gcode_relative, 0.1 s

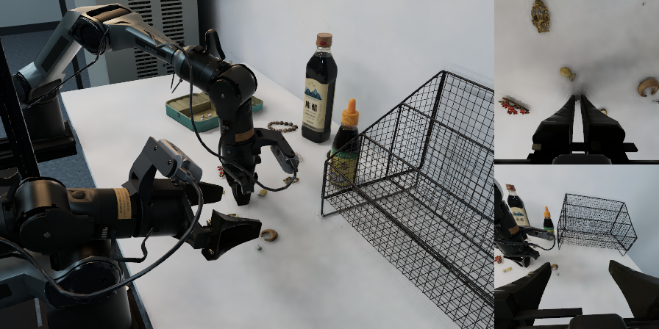R 181 -296 150, 95 -1 -30, 3 -99 13, 100. L 290 -108 13, 6 1 -100, -24 -97 -2, 8. Camera -8 -715 507, 38 76 -53, 89 -45 0

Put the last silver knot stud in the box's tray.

T2 G91 G1 X0.3 Y-0.4 Z9.2 A-0.7 B-0.6 C-0.1 S4.0
